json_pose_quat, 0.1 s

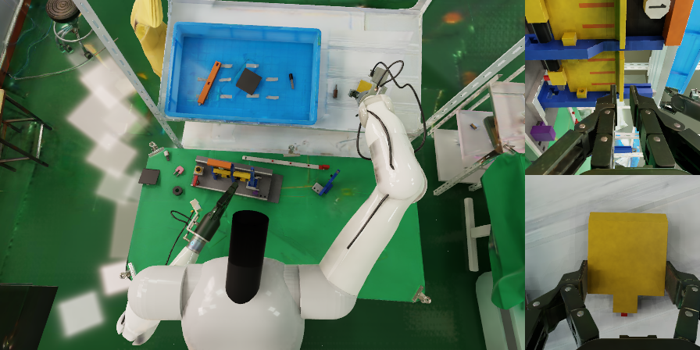R 683 -439 303, 60 -22 -77, -38 -92 -4, 69. L 375 58 144, 85 -52 0, 0 0 100, 13. Camera 40 -42 1347, 30 -1 -95, -1 -100 1
{"right": {"position": [0.683, -0.439, 0.303], "rotation": [0.048, 0.922, -0.189, 0.335], "gripper": 0.069}, "left": {"position": [0.375, 0.058, 0.144], "rotation": [0.615, 0.617, 0.348, 0.345], "gripper": 0.013}}

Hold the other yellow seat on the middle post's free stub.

{"right": {"position": [0.681, -0.440, 0.303], "rotation": [0.048, 0.922, -0.190, 0.334], "gripper": 0.029}, "left": {"position": [0.375, 0.057, 0.144], "rotation": [0.615, 0.618, 0.348, 0.345]}}
